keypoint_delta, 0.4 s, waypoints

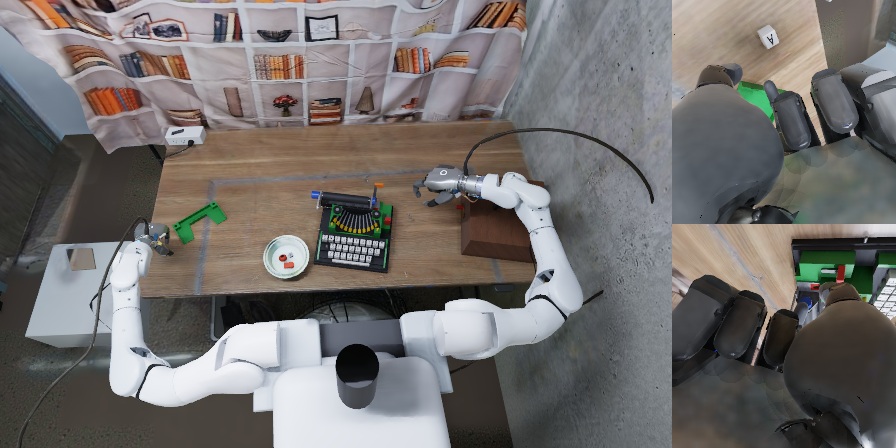R 266 1131 696, -25 97 4, 56 17 -81, 20, tips -46 -149 232, -45 -177 232, -14 -138 140, 5 -143 133, 20 -150 124. L -597 1259 591, -16 98 -8, -45 0 90, 27, tips -65 149 220, -64 185 220, -32 150 130, -9 154 129, 2 168 111. Camera 1332, -1 88 47, 100 1 0

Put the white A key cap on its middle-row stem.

R500500500497499504503501497t500500500i500500500 L486502502497501501506501495t500501500i500500500m500500500l500500500
